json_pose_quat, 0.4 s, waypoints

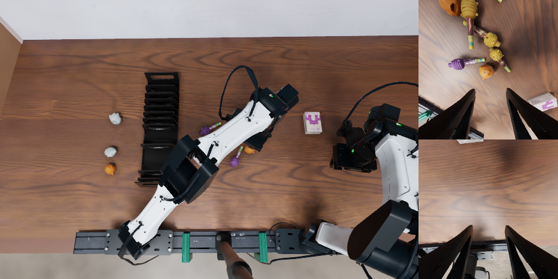R 215 -349 121, 0 0 -100, -11 -99 0, 50. L 305 -102 99, 2 -2 -100, 84 -55 3, 50. Camera 19 36 899, 34 1 -94, 0 -100 -1
{"right": {"position": [0.215, -0.349, 0.121], "rotation": [0.002, -0.998, 0.057, 0.002], "gripper": 0.050}, "left": {"position": [0.305, -0.102, 0.099], "rotation": [0.013, 0.880, 0.474, 0.003], "gripper": 0.050}}

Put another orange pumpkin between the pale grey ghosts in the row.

{"left": {"position": [0.301, -0.096, 0.073], "rotation": [-0.002, 0.865, 0.501, -0.003]}}
